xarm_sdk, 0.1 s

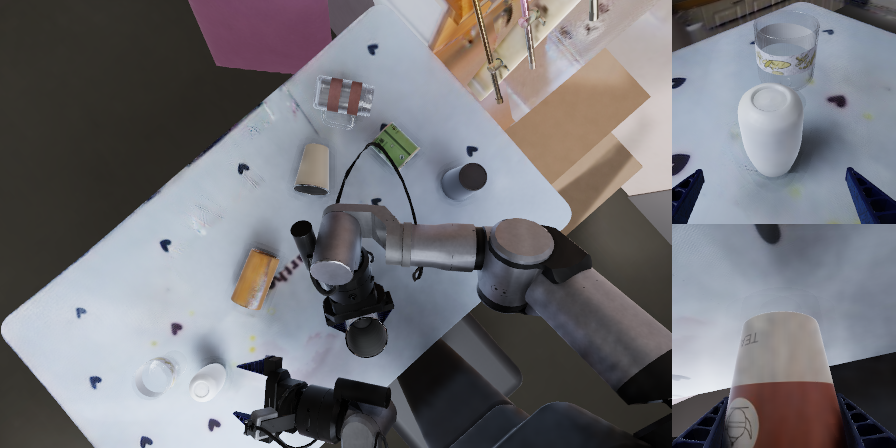R 241 15 82, -54 25 -80, -43 -90 1, 70. L 311 289 105, 65 66 -37, 71 -70 0, 92. Camera 407 -54 930, 4 -3 -100, -65 -76 0
right.set_servo_cartesian([240.7, 14.5, 82.2, 179.0, 36.5, -26.1])
right.set_gripper_position(573)
left.set_servo_cartesian([310.9, 288.7, 104.7, 179.4, -68.4, 46.0])
left.set_gripper_position(757)

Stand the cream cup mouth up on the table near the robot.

right.set_servo_cartesian([233.8, 15.9, 74.3, 178.9, 41.6, -34.6])
right.set_gripper_position(239)
left.set_servo_cartesian([313.0, 288.1, 106.5, 179.8, -68.8, 45.2])
left.set_gripper_position(750)
